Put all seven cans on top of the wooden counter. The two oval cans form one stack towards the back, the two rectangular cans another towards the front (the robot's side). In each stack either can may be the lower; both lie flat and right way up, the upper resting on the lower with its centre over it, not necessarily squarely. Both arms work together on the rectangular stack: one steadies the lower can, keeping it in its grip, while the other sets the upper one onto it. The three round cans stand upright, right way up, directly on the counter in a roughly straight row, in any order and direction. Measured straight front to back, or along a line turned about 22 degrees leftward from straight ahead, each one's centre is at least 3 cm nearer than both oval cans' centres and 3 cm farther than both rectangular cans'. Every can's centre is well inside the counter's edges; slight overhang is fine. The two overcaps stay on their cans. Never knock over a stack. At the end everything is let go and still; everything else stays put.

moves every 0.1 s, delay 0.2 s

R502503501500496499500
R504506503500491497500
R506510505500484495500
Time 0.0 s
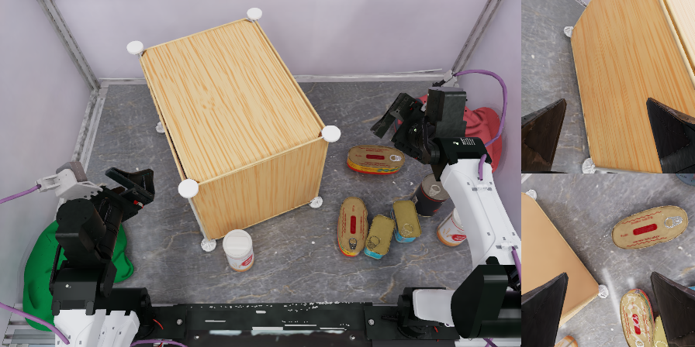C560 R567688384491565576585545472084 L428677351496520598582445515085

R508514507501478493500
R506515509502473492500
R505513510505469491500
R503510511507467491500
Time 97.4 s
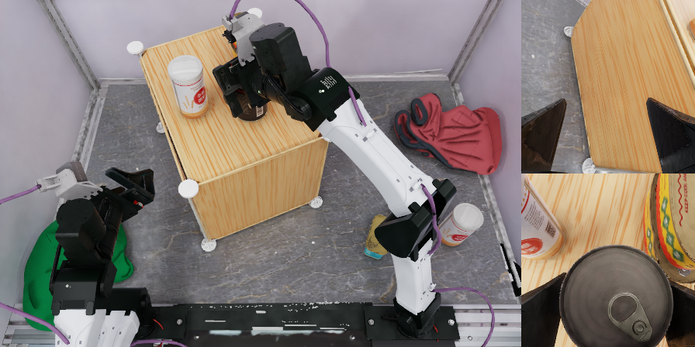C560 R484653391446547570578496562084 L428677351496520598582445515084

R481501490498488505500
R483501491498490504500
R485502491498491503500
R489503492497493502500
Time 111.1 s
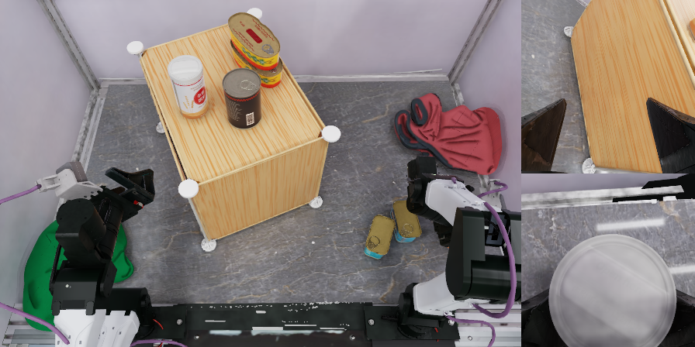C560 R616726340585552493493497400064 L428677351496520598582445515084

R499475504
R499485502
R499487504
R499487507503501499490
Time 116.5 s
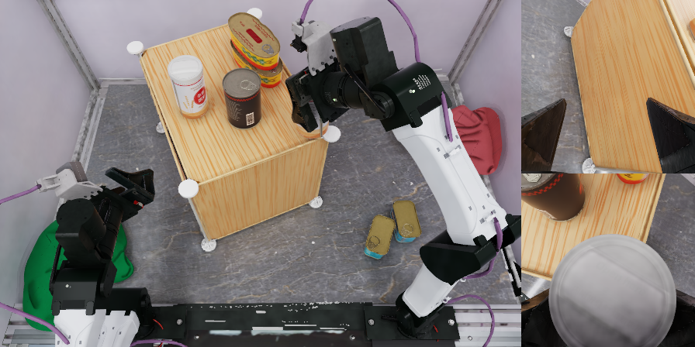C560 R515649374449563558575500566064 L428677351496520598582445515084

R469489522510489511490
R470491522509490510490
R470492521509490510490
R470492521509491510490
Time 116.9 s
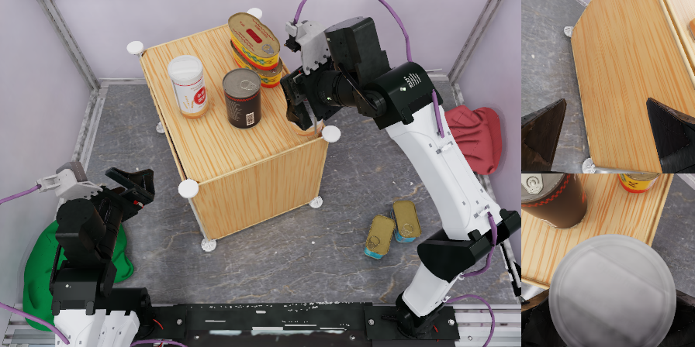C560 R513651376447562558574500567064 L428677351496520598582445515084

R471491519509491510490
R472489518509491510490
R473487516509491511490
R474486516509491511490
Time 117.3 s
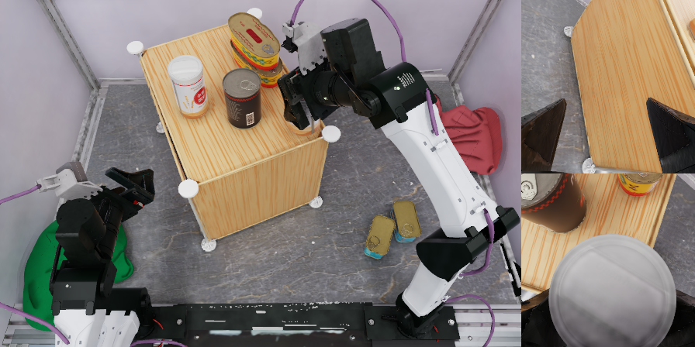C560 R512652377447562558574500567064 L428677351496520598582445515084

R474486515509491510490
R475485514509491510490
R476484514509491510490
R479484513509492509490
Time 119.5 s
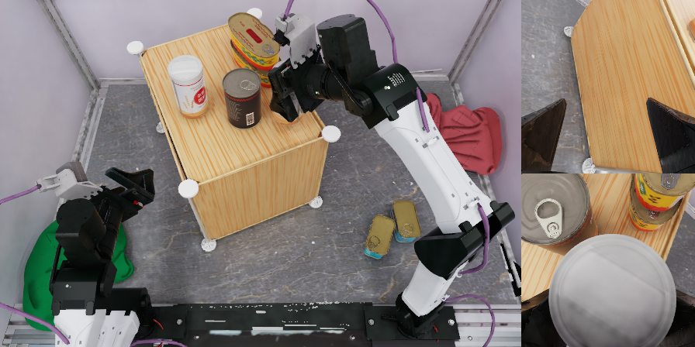C560 R505650382437552558568501574064 L428677351496520598582445515084

R500501499
R500504500
R499506500
R499508501
R498505501
R498500502
R498497502503500502490
R498496502503500502490
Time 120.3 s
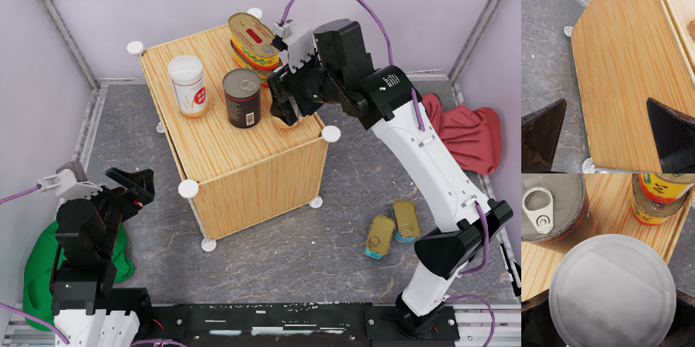C560 R505654382438555556568502573064 L428677351496520598582445515084

R499496501503500502490
R499495501503500502490
R500496501503500502521
R500495500502500502521
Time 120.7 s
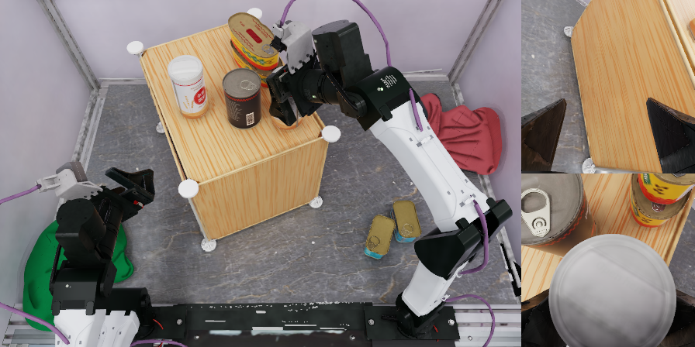C560 R504654383438555556568501573064 L428677351496520598582445515084

R500495500502500502519
R501507497
R501518498494500497500
R500524498493500496500
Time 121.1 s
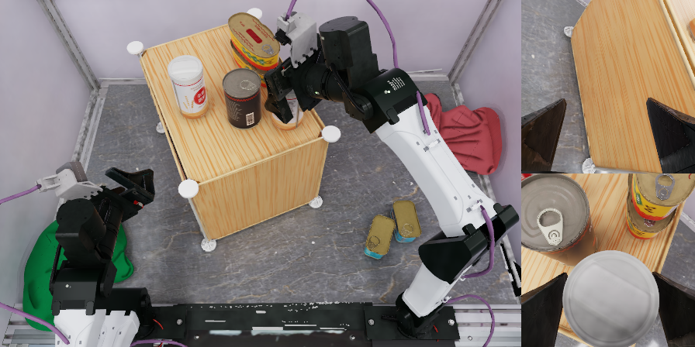C560 R504648383435547560568499573084 L428677351496520598582445515084

R500523498493500496500
R500521498493500496500
R501514499495500497500
R500509500497500498500
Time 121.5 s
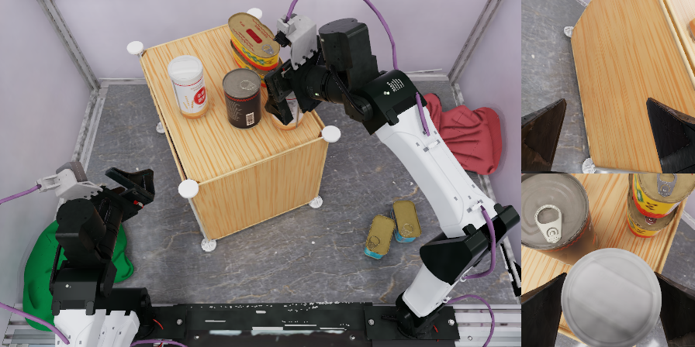C560 R504650383436548560568500573084 L428677351496520598582445515084

R499507501
R499504501
hold
hold
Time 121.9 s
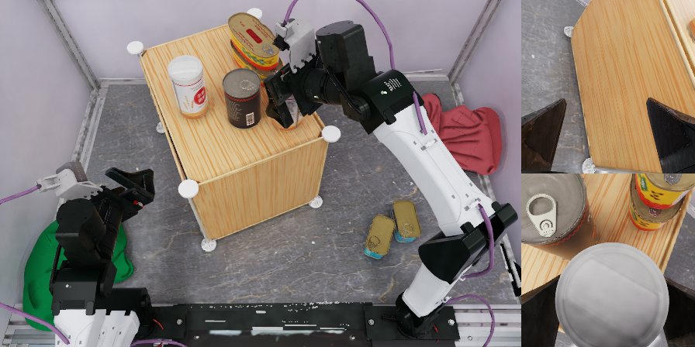C560 R504652382437552558568501573084 L428677351496520598582445515084

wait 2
R502494497
R505489495
R509485491
R512479488
R514477485503500502500 L507489499499503501500
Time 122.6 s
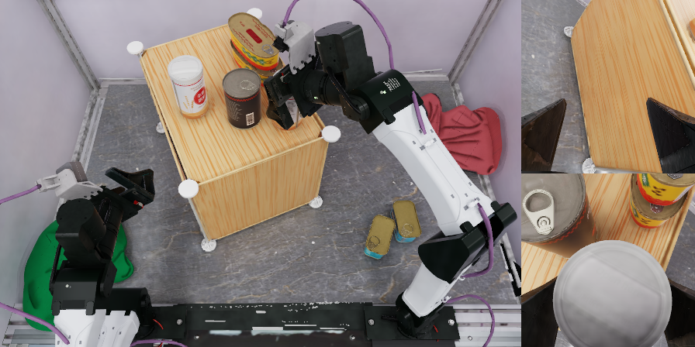C560 R505653382438553557568501573084 L428677351496520598582445515084

R518476483504501503500 L515478498498506502500
R519476481505501503500 L523466497497509503500
R519477479505501504500 L526460497497510505500
R517481481505501503500 L525463496496508506500
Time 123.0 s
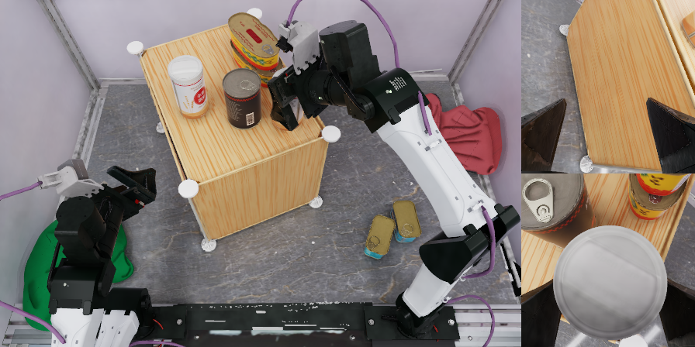C560 R507652380439555557569502573084 L431674351500520598583445511084

R514486484504501503500 L524470495494507507500
R512489488504501503500 L525474494494507508500
R511490489504501503500 L524475494494506508500
R509488492505501504500 L515484495495503507500
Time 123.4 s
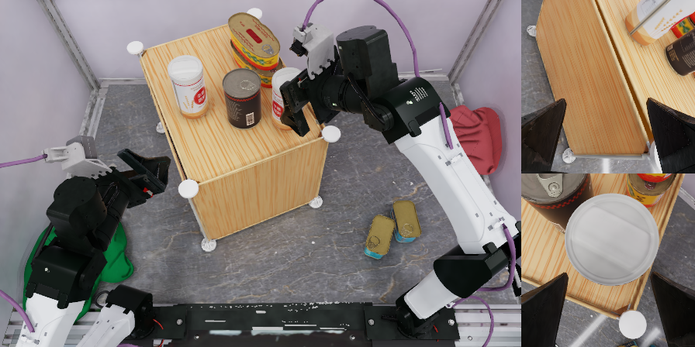C560 R512650375438553558569501572084 L442660350514521597585448499084

R508485493506501505500 L517486495495502508500
R508484493507502505500 L520488495495502509500
R508484493507502505500 L529484493495504509500
R507484494507502505500 L522487496496503507500
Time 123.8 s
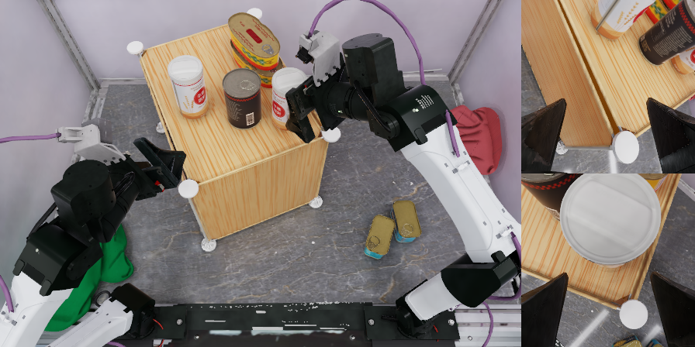C560 R514651373439553559570502571084 L451653349522526594588453492084

R507484495507502505500 L520493496496501508500
R508485495507502504500 L522496495496501508500
R509487495507503504500 L532495493496503509500
R508486496507503504500 L526495494497502506500
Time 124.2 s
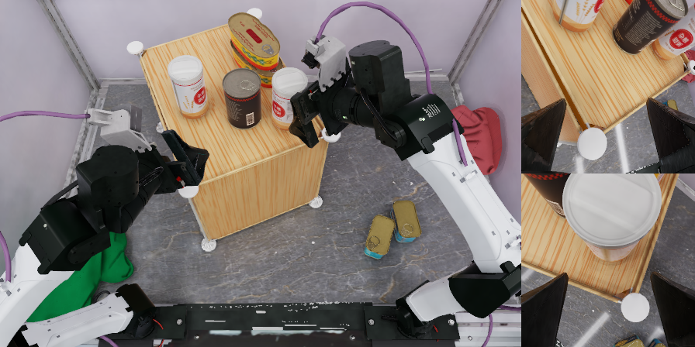C560 R516651371439552560571502571084 L462649347528531591590459486084

R509487496507504504500 L524503496497500507500
R511487496508504505500 L524507495497500508500
R512489494508504505500 L531504492497501507500
R511488495508504504500 L525501495498500506500
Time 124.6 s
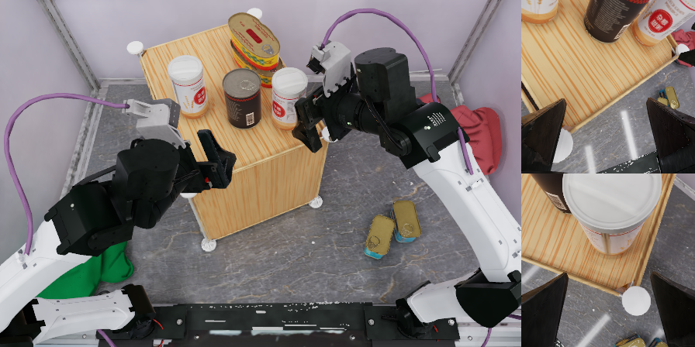C560 R517652369439550561571502570084 L474649346532537587592465480084

R514487494509506505500 L524508496498499506500
R517490494510507506500 L524512496498499507500
R521496491510508506500 L530513494499500507500
R518492493510507506500 L525510496499500506500
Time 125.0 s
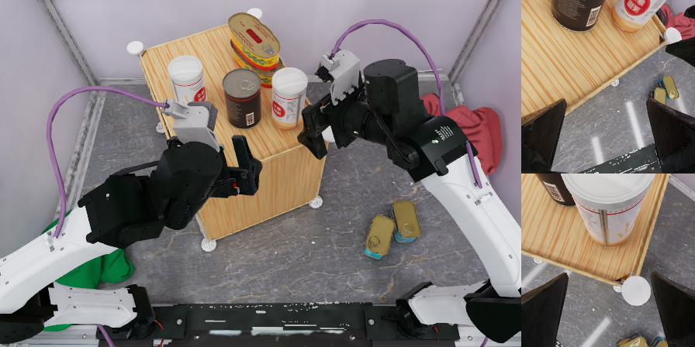C560 R520654366439548564573502568084 L485651344534541584593470477084

R524488495512510506500 L524513496499499506500
R530488497513512506500 L524513496500499505500
R539494495513515506500 L530513495500499505500
R533492496511513506500 L525512496500499504500
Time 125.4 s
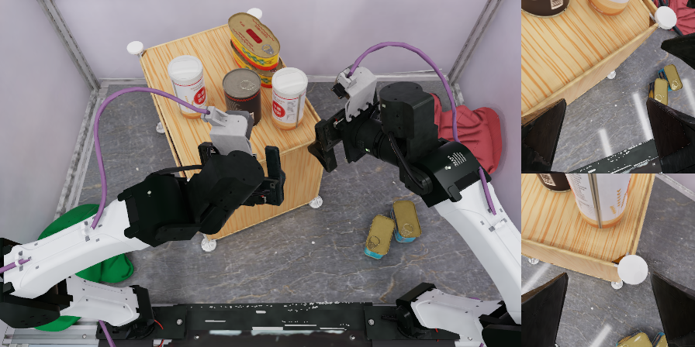C560 R526656362442543569577501564084 L496656342535546582594476474084

R534485500511513505500 L526514497500499504500
R536481506510513504500 L526514497500499503500
R543484509509514503500 L531514496500499503500
R535488506507511502500 L527511497
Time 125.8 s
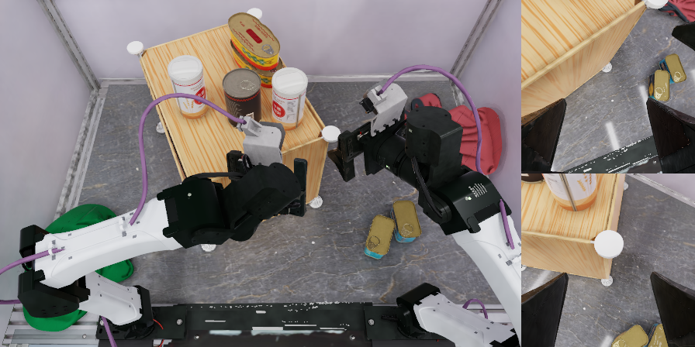C560 R537657360450536579584500554084 L505663340534550580594482471084

R533486504506509502500 L528513497501499502500
R532483504506508501500 L528514498501499502500
R537483506505509501500 L533514497501500502500
R531484504505507500500 L528511498
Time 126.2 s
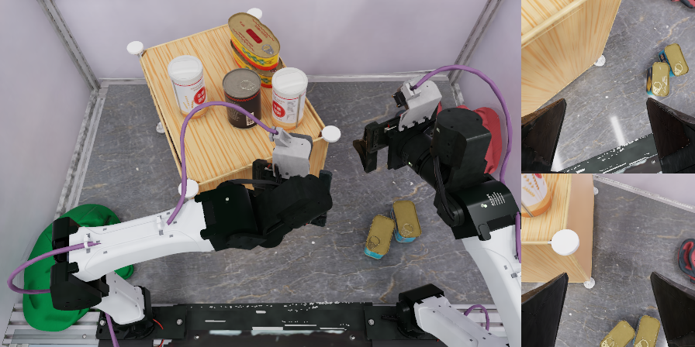C560 R550655363462533587592500540084 L515670338533554578594486470084

R529482502505506500500 L527515497501499502500
R529480502505505499500 L528515497501499502500
R535478503505507499500 L534517497501500502500
R529478503505506499500 L528515497
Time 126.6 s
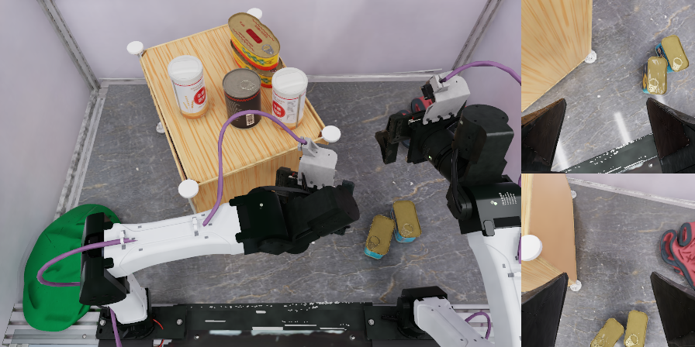C560 R561655366472532590596502529084 L524677337532556576594490468084

R523480503505504498500 L526519496501500503500
R520483503504503498500 L527518496500500503500
R524483504504505498500 L533519496500500502500
R521483502505504498500 L526517496
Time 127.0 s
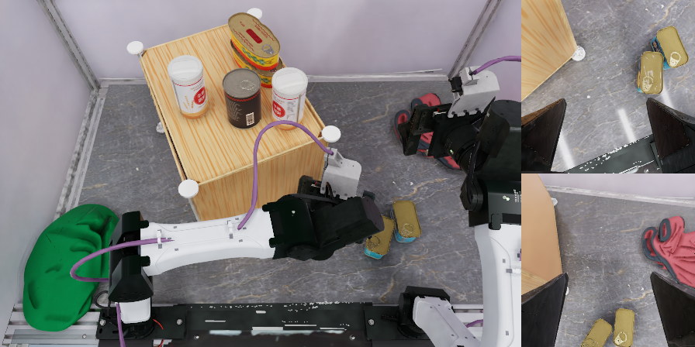C560 R572653368481531593598503519084 L533685336531559575594493466084

R516482501505503498500 L524523495500500503500
R512482501505501497500 L525523495499501503500
R513482502505502497500 L532523495499501503500
R511483502505502497500 L526520495
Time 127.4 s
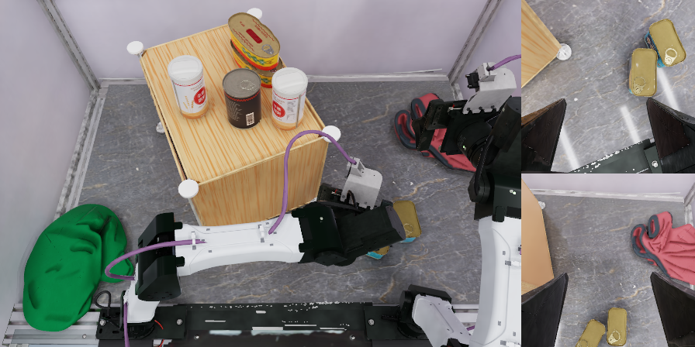C560 R579653369487532594599504512084 L542693335530560574593496465084

R505483501505500497500 L523526493499501504500
R501482500506499497500 L521529492498502505500
R500482500506498497500 L525530493498502504500
R500482500506499497500 L519526494498502504500
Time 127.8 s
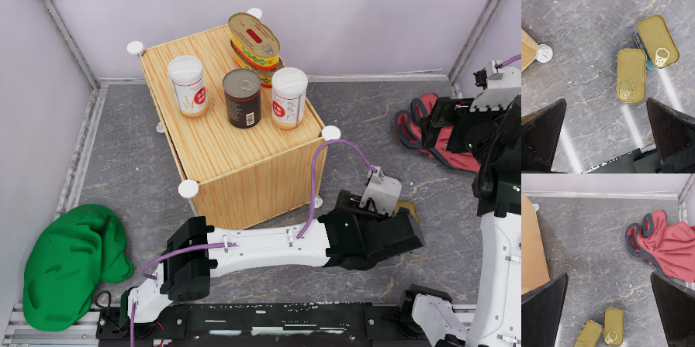C560 R582653370490532594599505509084 L551700335530561573593498463084

R500482500506499496500 L514527494498502505500
R500483500506499496500 L510523495499501504500
R500486500505499497500 L512518496499501503500
R500491500503499498500 L510518496499501503500
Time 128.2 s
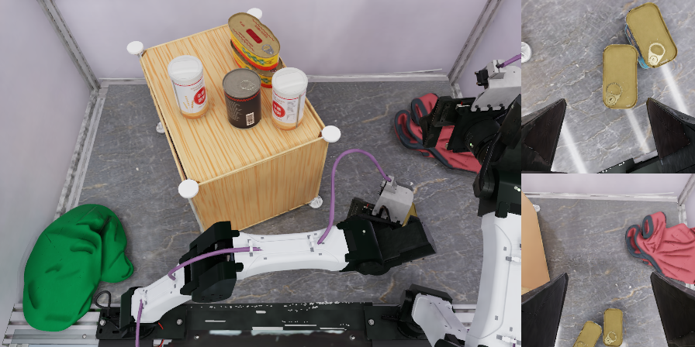C560 R582652370490531594599504510084 L558710334529563571593500462084

R499495499 L508515495499501503500
R499497499 L503513496499501503500
L502510496
L501509497
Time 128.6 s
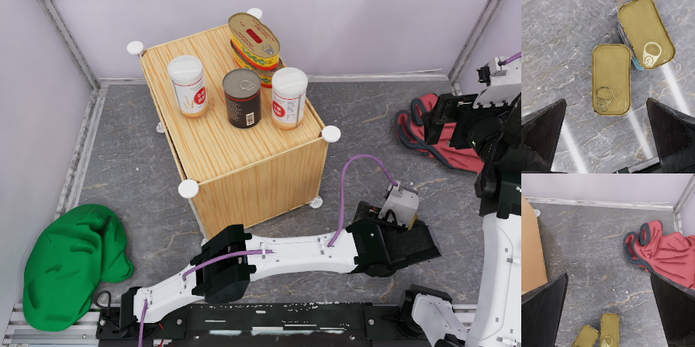C560 R582649370489528595599501511084 L562715334529564571592501462084

L502510498
L502512498
L502513498
L501510498
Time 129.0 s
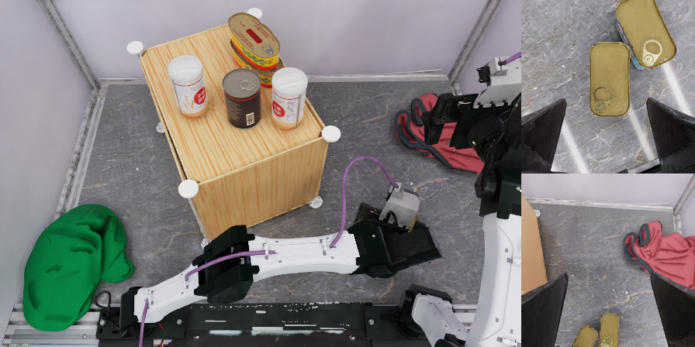C560 R582648370489528595599501511084 L562717334529565570592501461084

L500508498
L499507498
L498506498500501503500
L498506498500501503500
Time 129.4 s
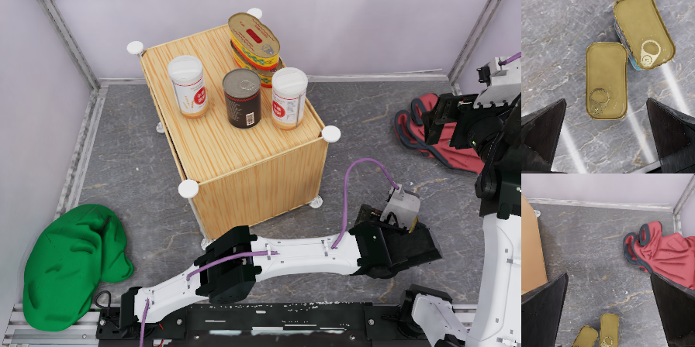C560 R582648370489528595599501511084 L563718334529565570592500461084

L498506498500501503500
L498505498
L498504498
L498501498
L498499498
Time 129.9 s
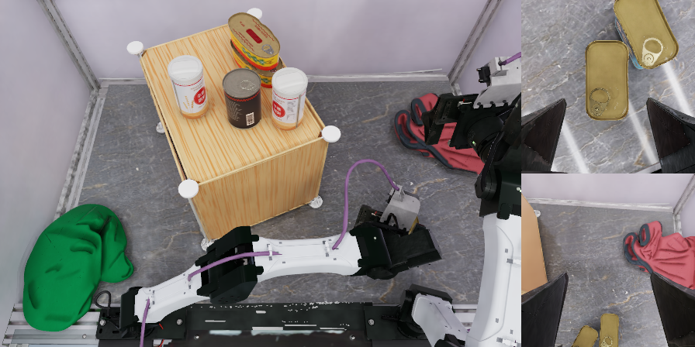C560 R582648370489528595599501511084 L563720334529565570592501461084

L499498499
L499498499
L499498500
L499498500
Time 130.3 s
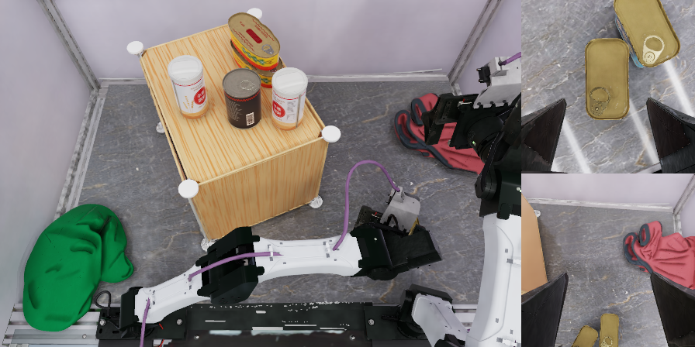C560 R582648370489528595599501511084 L563720334529565570592502461084

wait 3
L502505502
L503513504
L504519506
L506526507
L505531509
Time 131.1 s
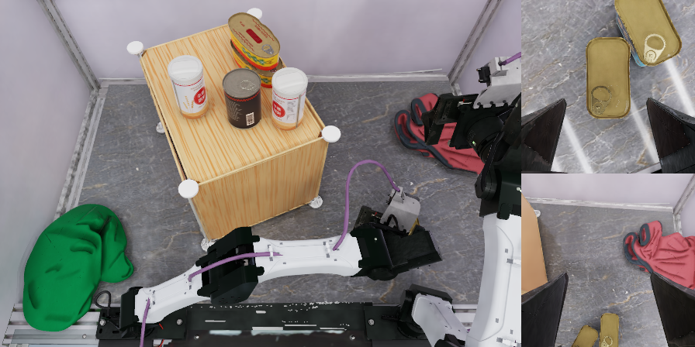C560 R582648370489528595599501511084 L563720334528566570592503460084

L503533511
L502531511
L503527512
L503523513
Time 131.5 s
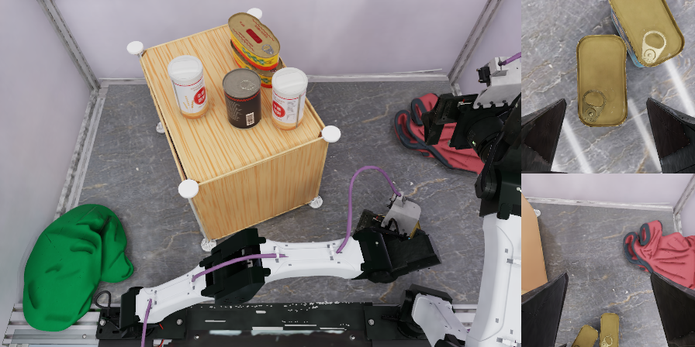C560 R582648370489528595599501511084 L565726334529565570591503459084

L502522514
L500521514
L500519513
L499517512
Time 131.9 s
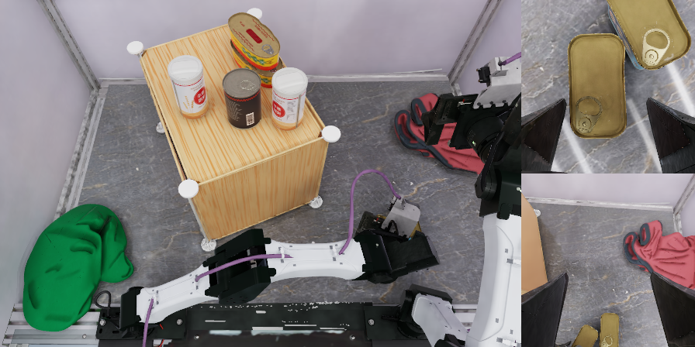C560 R582648370489528595599501511084 L566730335530565570591503459084

L499516511
L498514510500499500460
L498513510500499500460
L497512509500499500462
